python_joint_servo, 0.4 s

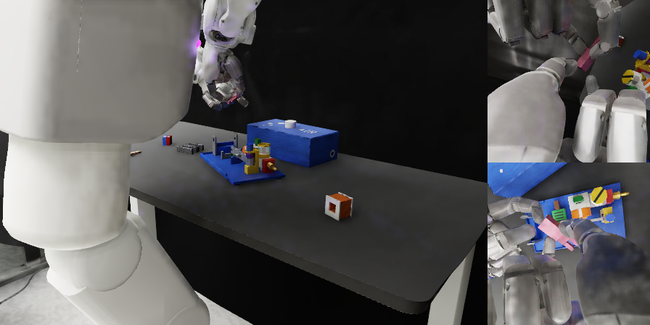R joints 133 -7 -54 114 -133 4 -2, 376 5 196, 64 -17 -75, 7 -96 28, 15, tips -39 -87 192, -37 -109 193, -19 -80 97, 0 -82 92, 20 -87 81. L joints 87 -39 -24 74 -4 37 -9, 403 22 198, -54 -84 4, 34 -26 -91, 22, tips -42 85 194, -39 113 195, -17 78 100, 1 80 93, 21 82 84. Camera -416 -699 347, 73 62 -30, 65 -76 0
right.servo_j([2.319, -0.120, -0.941, 1.997, -2.316, 0.077, -0.026])
right.gripper.move(0.015)
right.move_thumb(-0.039, -0.087, 0.192)
right.move_index(-0.037, -0.109, 0.193)
right.move_middle(-0.019, -0.080, 0.097)
right.move_ring(0.000, -0.082, 0.092)
right.move_little(0.020, -0.087, 0.081)
left.servo_j([1.525, -0.674, -0.413, 1.298, -0.062, 0.648, -0.152])
left.gripper.move(0.022)
left.move_thumb(-0.042, 0.085, 0.194)
left.move_index(-0.039, 0.113, 0.195)
left.move_middle(-0.017, 0.078, 0.100)
left.move_ring(0.001, 0.080, 0.093)
left.move_little(0.021, 0.082, 0.084)

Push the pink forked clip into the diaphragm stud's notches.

right.gripper.move(0.000)
right.move_middle(-0.019, -0.080, 0.096)
right.move_little(0.020, -0.088, 0.081)
left.servo_j([1.526, -0.673, -0.413, 1.322, -0.060, 0.621, -0.157])
left.gripper.move(0.024)
left.move_thumb(-0.041, 0.085, 0.194)
